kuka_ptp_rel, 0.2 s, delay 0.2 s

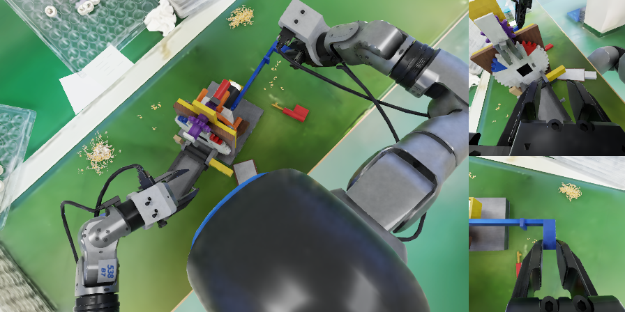R joints 2 -69 -6 -11 64 46 8, 256 -293 113, 57 13 -81, 23 -97 1, 16. L joints -34 58 -42 -7 -26 -9 -56, 201 20 133, -14 -89 -43, -94 26 -22, 34. Camera 91 14 765, 14 -13 -98, -69 -72 0

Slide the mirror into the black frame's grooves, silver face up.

R: GRIP(0.0)
L: PTP_REL {A1 -3.60, A2 -1.45, A3 -3.22, A4 -2.57, A5 2.31, A6 2.60, A7 -3.79}
L: GRIP(34.9)
